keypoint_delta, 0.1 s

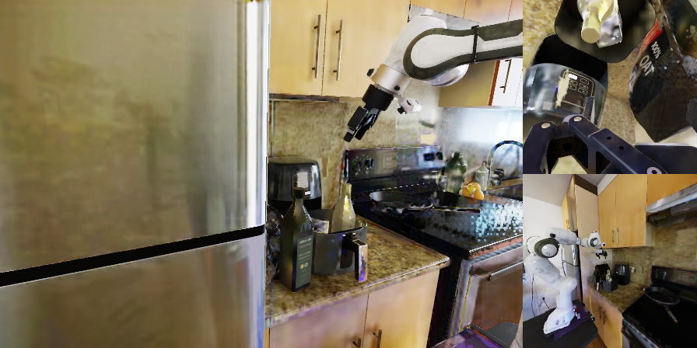R 275 70 808, -35 89 30, -63 1 -77, 88. Camera 507, 0 22 98, 100 -1 0

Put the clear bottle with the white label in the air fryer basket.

R500493503486501495500498495
